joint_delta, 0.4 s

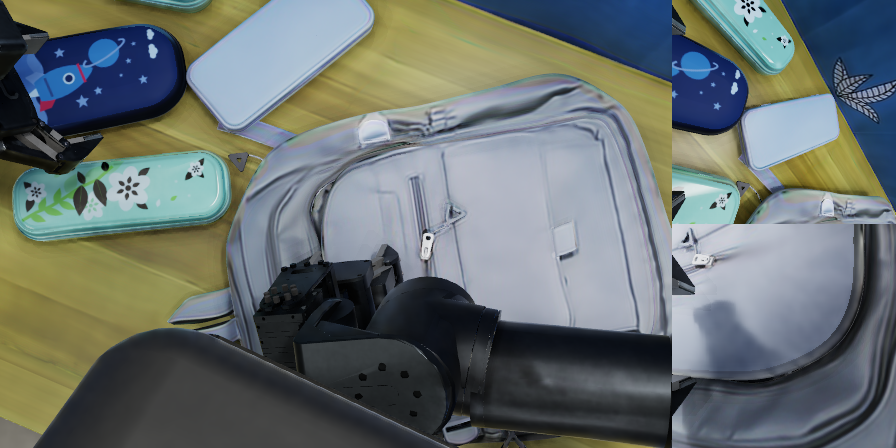R joints -52 -15 111 -106 76 -14 84, 251 42 72, 49 0 -87, -48 84 -26, 61. L joints 44 27 22 -127 1 32 -44, 282 346 117, 58 -37 -73, -58 -81 -5, 103. Camera 156 14 914, 15 7 -99, 43 -90 0

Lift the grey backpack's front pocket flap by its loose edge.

R494507493490481491541499 L578582502532458419438497
